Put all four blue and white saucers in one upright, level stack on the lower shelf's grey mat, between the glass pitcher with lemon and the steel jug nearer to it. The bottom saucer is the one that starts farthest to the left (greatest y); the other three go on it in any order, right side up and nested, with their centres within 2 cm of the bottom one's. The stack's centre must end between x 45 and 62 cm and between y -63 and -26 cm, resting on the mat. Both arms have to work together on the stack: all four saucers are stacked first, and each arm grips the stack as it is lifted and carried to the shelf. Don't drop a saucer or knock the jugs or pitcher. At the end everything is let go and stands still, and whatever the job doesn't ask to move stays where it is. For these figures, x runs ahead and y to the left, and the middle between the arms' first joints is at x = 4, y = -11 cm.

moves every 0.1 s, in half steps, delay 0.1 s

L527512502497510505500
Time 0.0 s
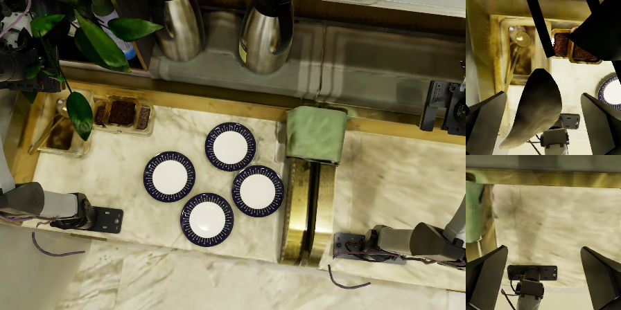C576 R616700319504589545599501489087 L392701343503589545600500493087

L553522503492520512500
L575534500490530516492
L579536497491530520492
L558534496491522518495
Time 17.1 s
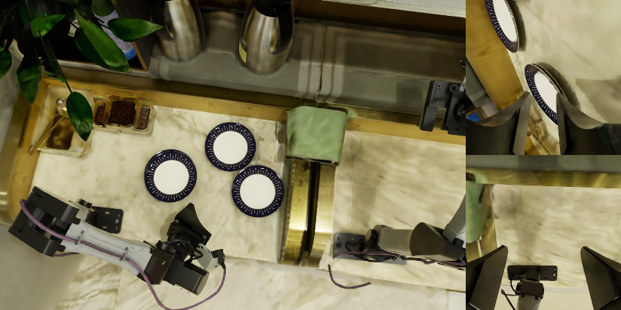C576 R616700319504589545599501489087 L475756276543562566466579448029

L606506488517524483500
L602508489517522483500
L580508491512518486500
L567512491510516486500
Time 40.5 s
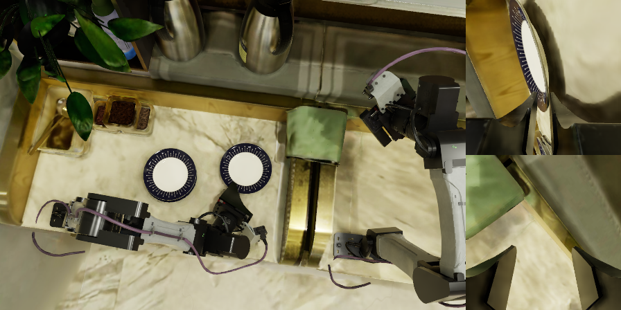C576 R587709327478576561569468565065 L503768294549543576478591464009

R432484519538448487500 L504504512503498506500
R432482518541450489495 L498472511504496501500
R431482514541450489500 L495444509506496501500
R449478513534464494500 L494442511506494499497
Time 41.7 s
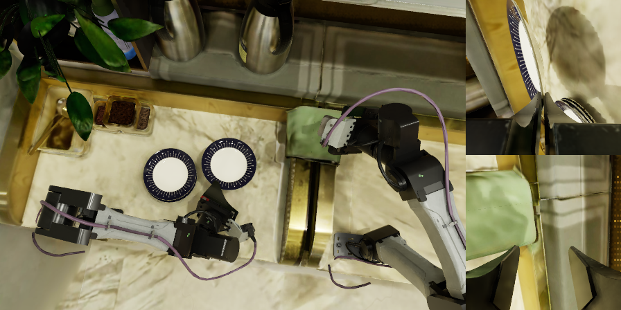C576 R565712325452561563520438576059 L490751293541550576477587456003

R448478494534466498500 L416458498493480507497
R448474493535466500500 L412464496493480507497
R446474493536466500500 L406470497493480507497
R448476491535466500500 L409474499495482509497
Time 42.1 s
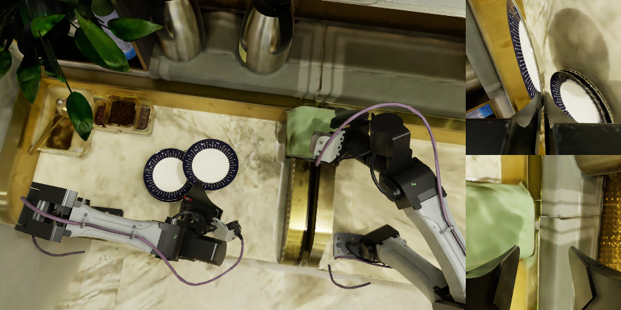C576 R559714323445556561507430571059 L479746291535556575479583448003

R447474487536466500500 L403484500496482511497
R449472486536468500500 L399496503496482513497
R453472486535470502500 L402504506498484514497
R462472490529476503500 L418502508500486514497
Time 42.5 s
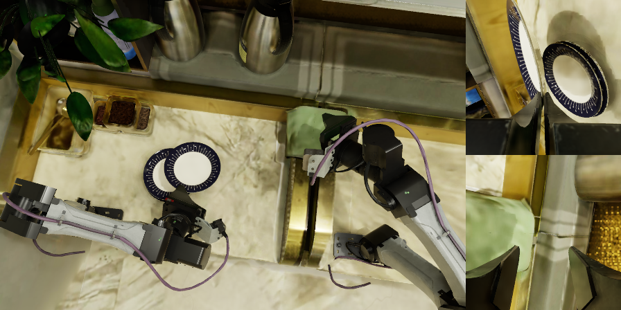C576 R552715320437552558494423563059 L468745289530561573483579441003

R466472493527478504500 L435506509504488512497
R468472491525480504500 L449510509506490511497
R470474491523482506500 L453512510506494511497
R472474490523484506500 L459508511508494509497
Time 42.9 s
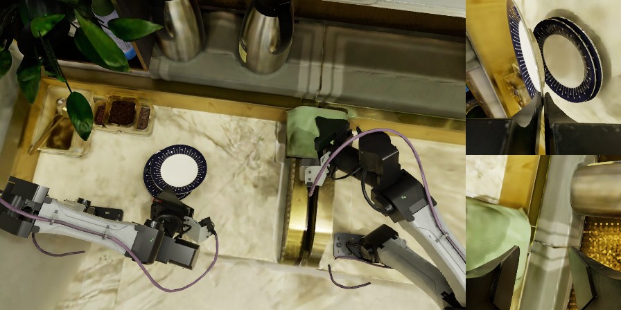C576 R549714318433549556488418556059 L460747288525564573484577438003

R474474492521484507500 L465504510508496509497
R477474494519486505500 L469502509507496507497
R479474493519486505500 L469502509508496509497
R477476494519486505500 L469504511508496509497
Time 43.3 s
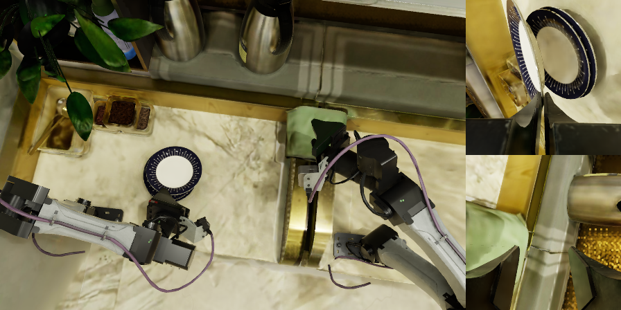C576 R547714317431546555485416552059 L457750288524565572484576437003

R479478493517488507500 L473500511509496507497
R483476495515490508500 L478496512509498507497
R486474498513492508500 L482492511509498507497
R486472498512492508500 L484490513509498507497
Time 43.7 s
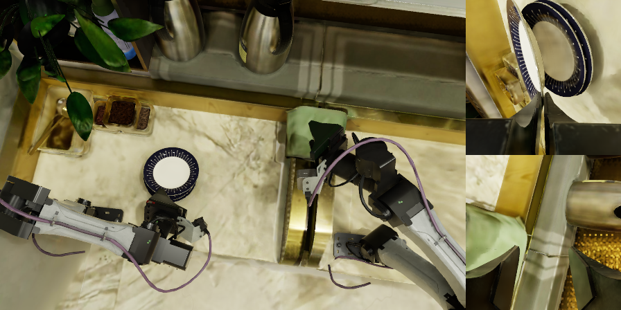C576 R546715316429545554483415549059 L455751288523565572484576437003

R488476498512494508500 L486490513509498507497
R488476498511494506500 L486490513509498507497
R488476500511494506500 L486490513509498507497
R488476500511494506500 L486490513509498507497
R490476500511494506500 L486490513509498507497
R488476500509494507500 L486490513509498507497
R488476500509494507500 L486490513509500507497
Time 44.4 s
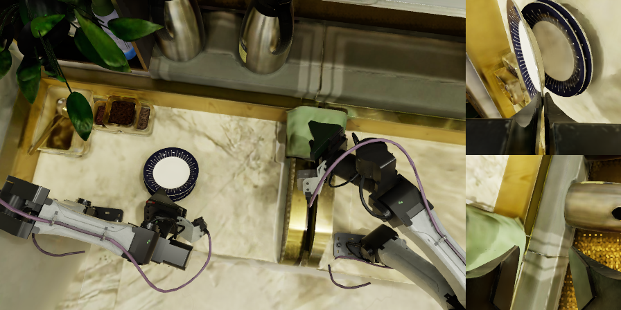C576 R546714316429545554483414548059 L455751288522565572484576437003

R488476500509494507500 L488490512509500507497
R490476500509494507500 L489492510509500505497
R490476500509494507500 L493492509509500503497
R490478500509496507500 L493492509509500503497
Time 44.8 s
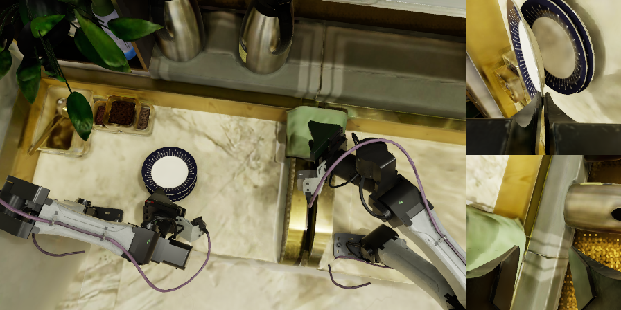C576 R545714316428545554483414548059 L454751288521565573483576437003

R492478501509496507500 L493492509507500503497
R492478501509498507500 L493492509507500503497
R492480501509498507500 L495492509507500503497
R494480501509498507500 L495492509507500503497
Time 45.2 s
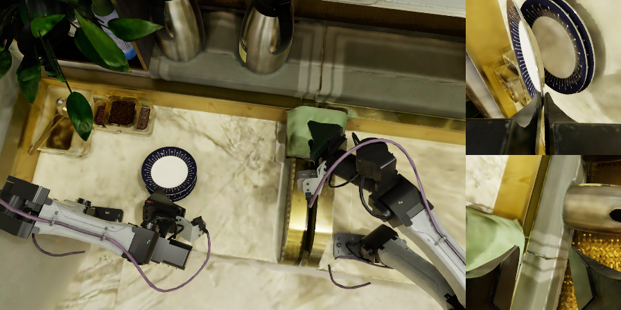C576 R545714316428544554483414548059 L454751288521565573483576437003

R494482501509498505500 L495492509507500503497
R494484501507498505500 L495492509507500503497
R494484499507498505500 L495492509507500503497
R494484499507498505500 L495492509507500503497
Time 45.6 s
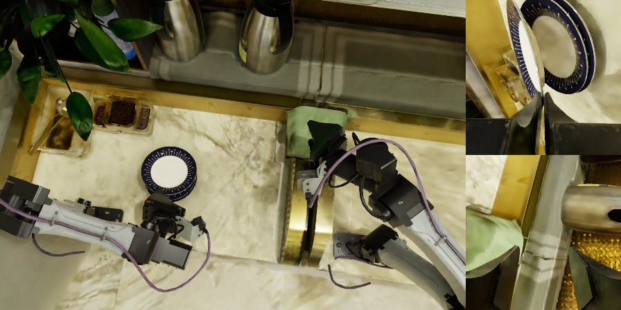C576 R545713316428543554483413547059 L454751288521565573483576437003

R494484499507498505500 L497494507
R496484501507498505500 L499496504
R496484501507498505500
R496486501507498503500
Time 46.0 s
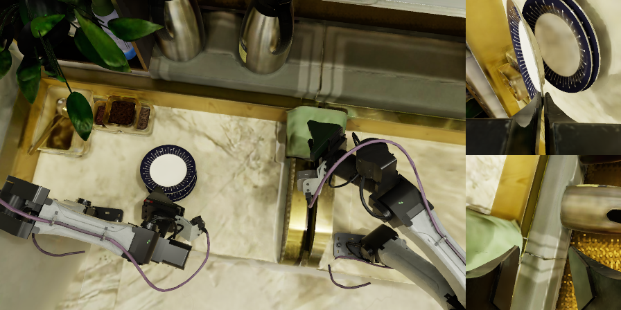C576 R545713316427543554483413547059 L453750289520564574482577439003

R496490501505498503500
R496490501505498503500
R496490501505498503500
R496490501505498503500
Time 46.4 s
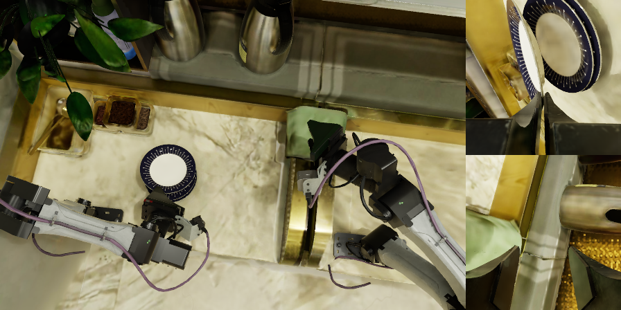C576 R545713316427542554484413546059 L453750289520563575482577439003

R496490501505498503500
R496492499
R498494498
hold
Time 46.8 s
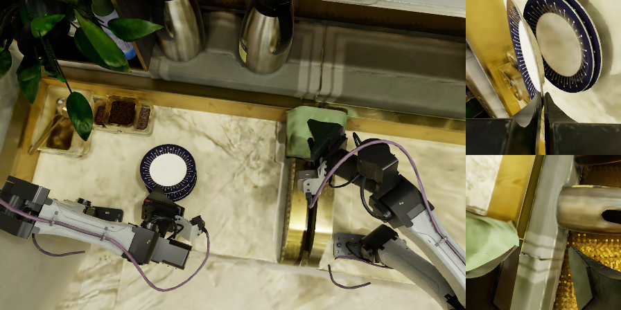C576 R544712316427541554484412545059 L453750289520563575482578439003

hold
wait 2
R484502501502492498500 L504504489
R466502502503486495500 L509506478
R442506504505478493500 L509516480
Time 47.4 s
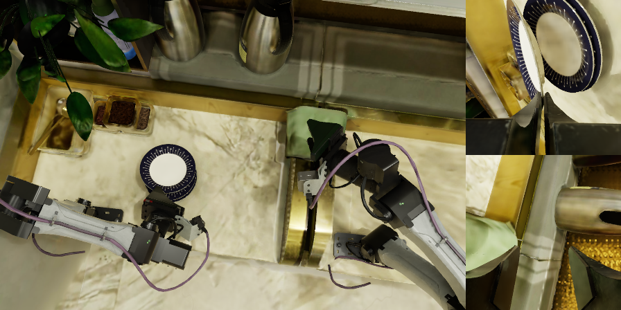C576 R544711316426540554484411543059 L453750289520563575482578440003

R426506508505472491500 L511522482
R415502510509470490500 L510530488488498500514
R409490511511468494500 L510536486476498502513
R432478507514476498500 L510534486476500500511
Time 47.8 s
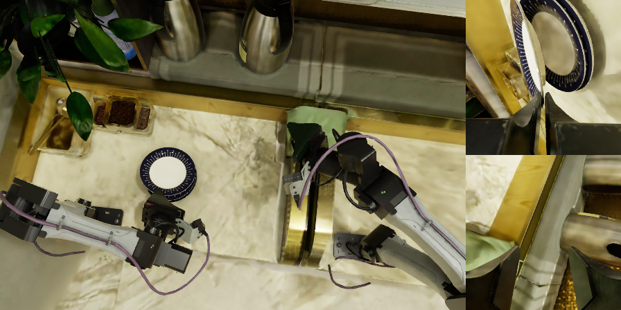C576 R533717316422546542471414541059 L453752287519563575480577440010

R432476507514476500500 L510542484468500503511
R424486505514474500500 L508546485460500505510
R432490505510476498500 L508544485462500504506
R427500502510476498500 L507542481462502502505
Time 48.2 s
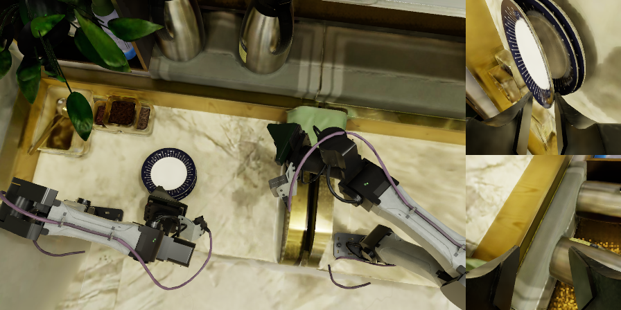C576 R522718316418547533464413533059 L453755288515570570479571433025

R423500501510474500500 L510540478460504501500
R429498502510476500500 L510536478464504500500
R427508500510476500500 L511526470471504497500
R424510496510476500500 L509518460477504496500
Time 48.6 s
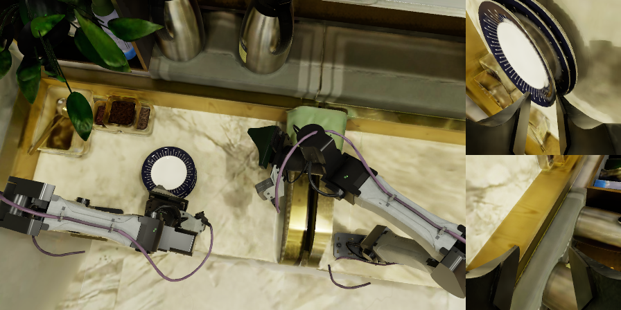C576 R512722315415548523458413526059 L452758288512578562477563426029

R431506497510478500500 L510514462481504493500
R430514495508478501500 L504508453483502495500
R428518496510478500500 L501502445483500495500
R434514495509480503500 L499500447483498495500
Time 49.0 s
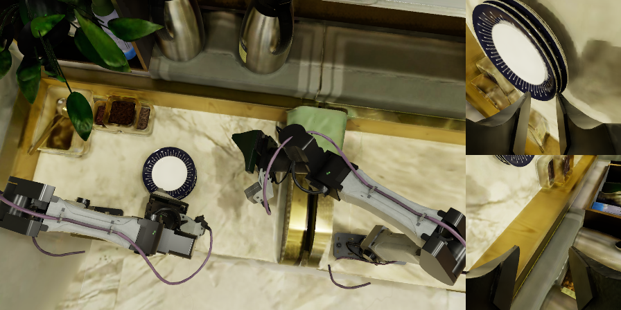C576 R503727313414549515454413518059 L452759285513579560474561425029

R434526491508480501500 L497488444488496492500
R432530491509480503500 L494480438494494491500
R438524494507482503500 L494482442497494492500
R440534492506482501500 L493492459509492490510
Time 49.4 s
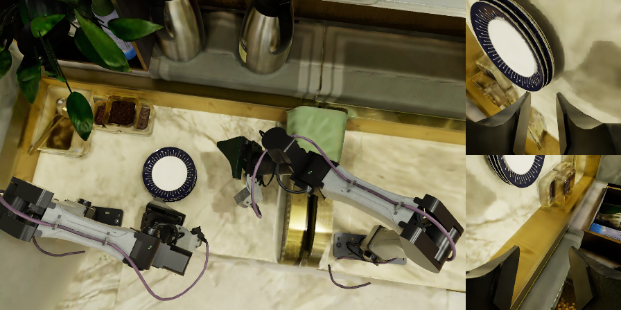C576 R494734310414550507451414511059 L452756279516578560474562426029

R439536490507482503500 L487504474519490491510
R446530491507484503500 L488512480519492493507
R447544489507484503500 L490516491523492490511
R449548488507486503500 L490516504527492489511
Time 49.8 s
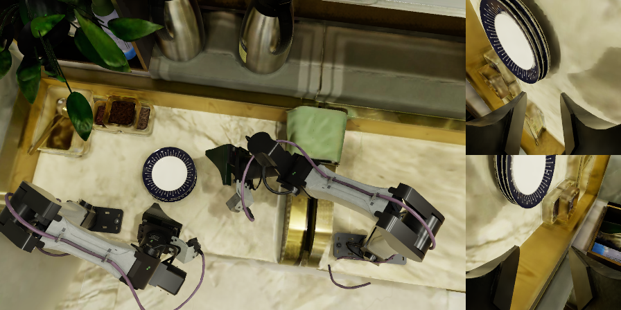C576 R487741307414550501450414505059 L451755275520571568477570433041

R456546491505488503500 L489518506525494492506
R464550490502490502500 L485520509525494494505
R474546492502492502500 L484518511523494494500
R478548491502492500500 L484518513524494496500
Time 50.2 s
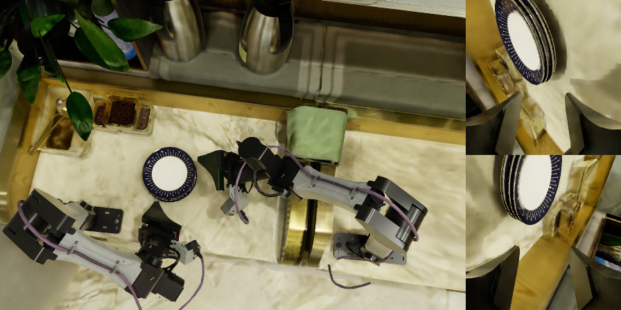C576 R482748305413549497451413500059 L451756276523559577483580443052

R484552490500494498500 L484518511520494497500
R490546491 L483516509514496500500
R497546492 L483514509512496500500
R499544492 L483514509512496502500
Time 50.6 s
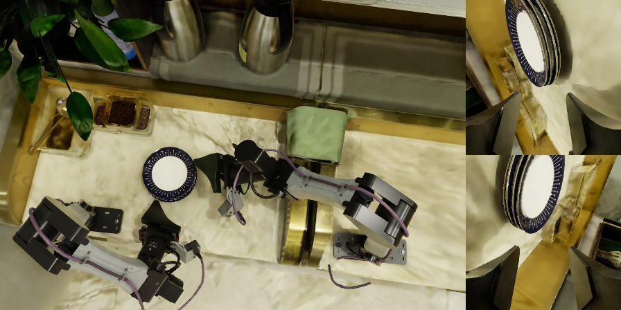C576 R479751305412548496452412497059 L451757277525550583487586451053

R499548492497498494500 L483516509515496504500
R501550492497498494500 L481516509515496504500
R501550494497498494500 L481514509514496502500
R501550494495498495500 L482514511514496502500
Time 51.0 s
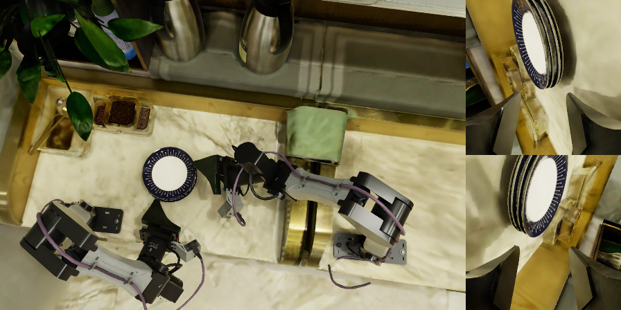C576 R479753304412547496453412496059 L451758278526544586489590457053

R501544494495498493500 L481512509513496504500
R501538494495498493500 L481512507509496507500
R503534493495498493500 L481510505505496507500
R503532493495498493500 L480510503503496508500
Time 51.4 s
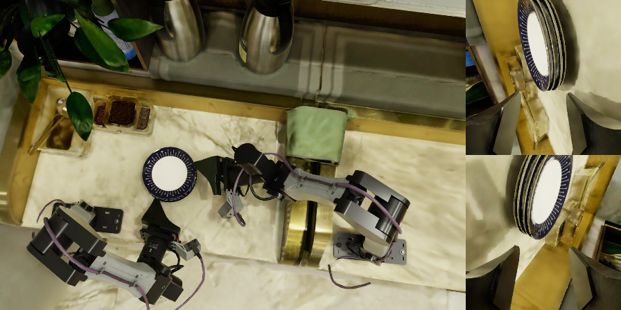C576 R479755304412547496453412496059 L452758279527539588492592462053

R503534493495498493500 L480510503502496510500
R503534495495498493500 L480512501502496510500
R503534495495500493500 L480512501502496510500
R503534495495500493500 L480512501502496510500
R503534495495500493500 L480512503502496510500
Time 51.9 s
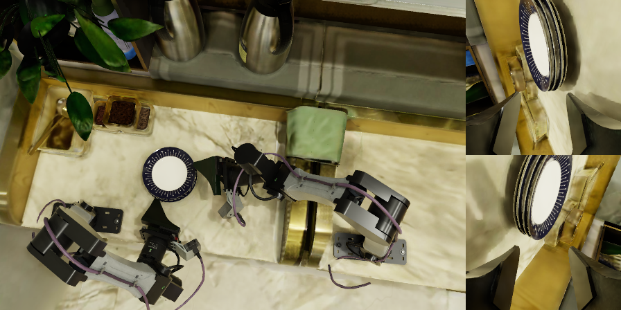C576 R479755304412547495453412496059 L452758279528538588492592462053

R503534495495500493500 L480512503502496510500
R503534495495500493500 L480512503502496510500
R503530495495500493500 L480512503502496512500
R503524495497500494500 L478512504502496510500
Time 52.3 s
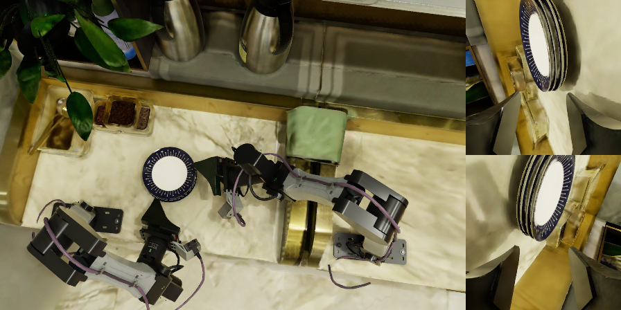C576 R479756304412548495453412496059 L452758279528538588492592463053

R503524495497500494500 L480512501500496510500
R504524497497500494500 L482510501499496508500
R504524497497500494500 L484510501499496508500
R504522497497500494500 L484510501499496508500
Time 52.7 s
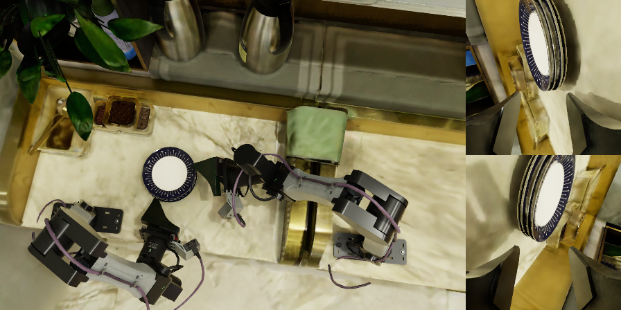C576 R479757303412548495453412496059 L451758279528537589491593463053

R504522499497500494500 L484510501499496508500
R504522499497500494500 L484510501499496508500
R504522497497500494500 L484510501499496508500
R504522497497500494500 L484510501499496508500
R504522499495500495500 L486508500499496506500
R504522499495500495500 L490506500499496504500
R504522497497500494500 L492504499
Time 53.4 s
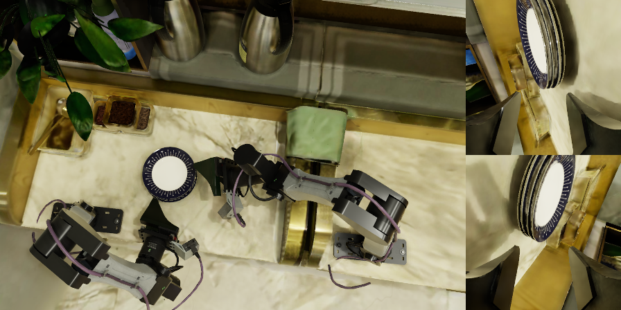C576 R479757303412548495453412496059 L450759279526537589490593464053

R504522497497500494500 L494504499
R504522499497500494500 L494504499
R504522497497500494500 L496504499
R502552498497500494500 L496526503
R500580498497500494500 L497548507
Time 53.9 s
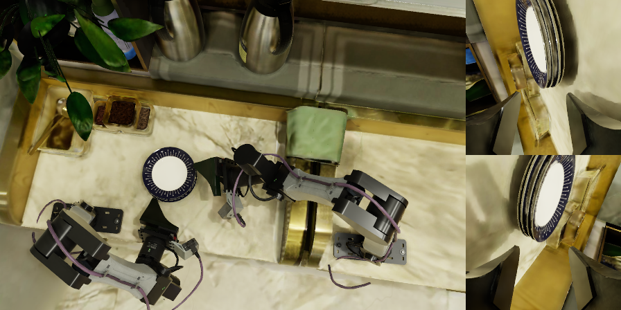C576 R479757304412547495453412496059 L450759279526537589489593464053

R498590498495500495500 L499558506
R497576496 L507558503493498495500
R490538500 L514544502490498491500
R493538495495502495500 L515532508491498493500
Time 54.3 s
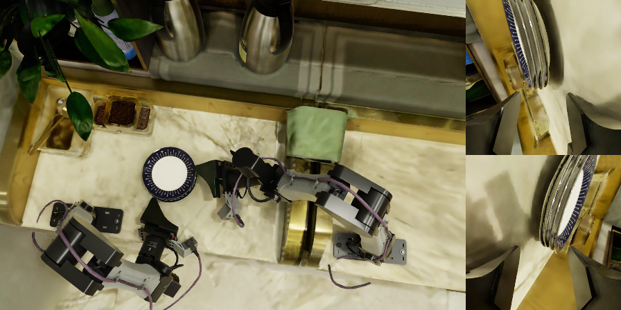C576 R478765304412547495453412495058 L448765281524536590485593467053

R485540494493502493500 L517528517490498491500
R477540494493502493500 L518528525490498491500
R471538497491504493500 L517528530489496494500
R473538498490506491500 L517526530487496496500
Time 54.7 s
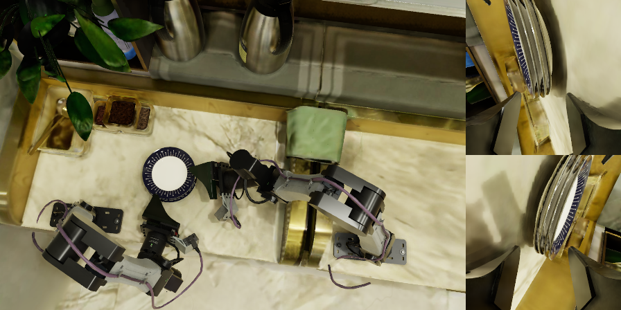C576 R474765303410544494457410492057 L449765284526534591487594469052

R478534502488506490500 L518524523487498496500
R482530503490508489500 L517522519487498496500
R491528506490508489500 L516522510487498496500
R497528509490508489500 L513522504487498496500
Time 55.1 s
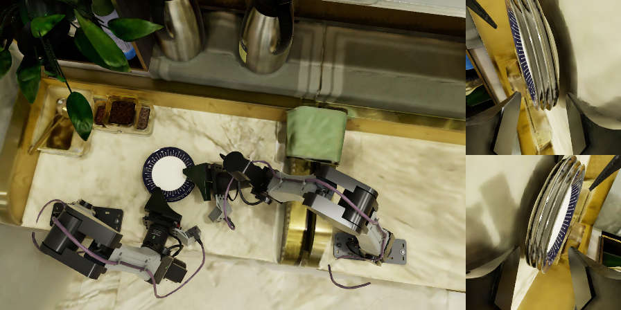C576 R470765301410542493458409492057 L451765289525534591487594469052

R500528510490508489460 L510522498487498496460
R500528512492508489460 L508522499487498496460
R500528512492508489460 L510518496489498496462
R498518511495506493477 L514508498493498493479
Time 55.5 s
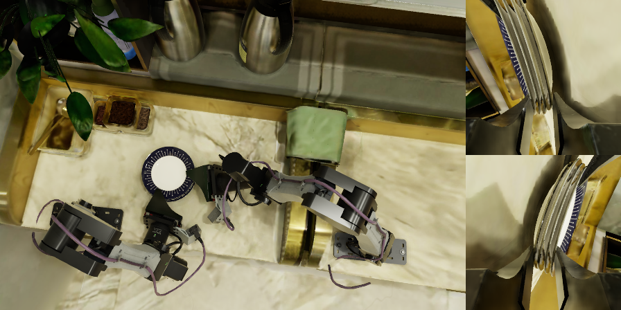C576 R470766301410544493457410494024 L450767289524537590485593466021

R498516511495506493477 L514506498492498491480
R498516511495506493478 L514506500492498491480
R492498513495506497490 L516496499494498491490
R488478514498506498490 L518486501496500490490
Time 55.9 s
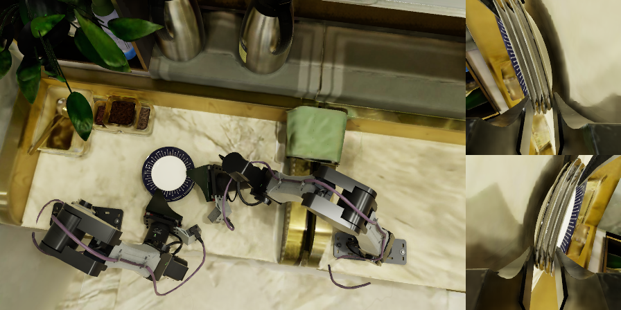C576 R470767301410544493457410494023 L450767289524537590485593466021

R486454514498506502490 L520470501498500490490
R484430515501504506490 L522454500501502492490
R488408514501504508490 L528434497501502492490
R490388512504504512490 L530416499503502493490
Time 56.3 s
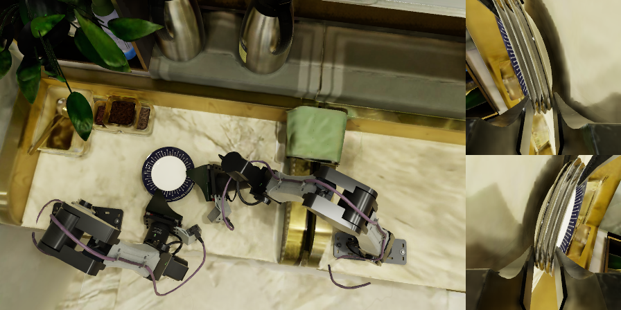C576 R470766301411545492455411496022 L451766288524539589487592463021

R492382515506504513490 L531408501507504495490
R493382517509504515490 L531408503510504496490
R491400518509504515490 L529426505510504496490
R487414518509504515490 L525440506510504496490
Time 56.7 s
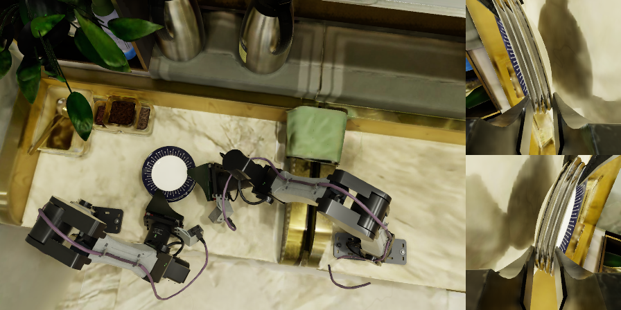C576 R472759300412546491454411497022 L452760288523540589487592462021

R485424519511504514490 L523452506509506494490
R483426519511504514490 L521454507509506494490
R483426519509504515490 L521454507509506494490
R483426519509504515490 L521454507509506494490
R483426519509504515490 L521454507509506494490
R483428519509504515490 L521454507509506494490
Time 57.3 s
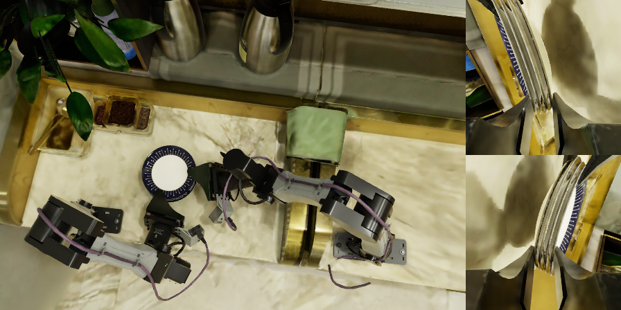C576 R472758300412546492454411497022 L452759287523540589487592462021

R483430519509504515490 L521458507509506494490
R485434519508504513490 L521464507509506494490
R485442517508504513490 L521474505509506492490
R484446515508504511490 L521478503509506492490
